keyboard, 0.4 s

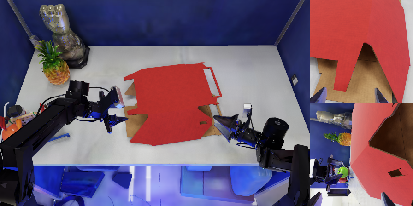R 222 739 373, -80 18 57, 25 97 4, 60. L -112 743 414, 78 57 24, 28 1 -96, 49. Camera 846, 0 85 52, 100 0 0

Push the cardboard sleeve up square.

R> a8 f19 w46 e1 l2 z2 L> d38 f3 s22 i1 q16 l1
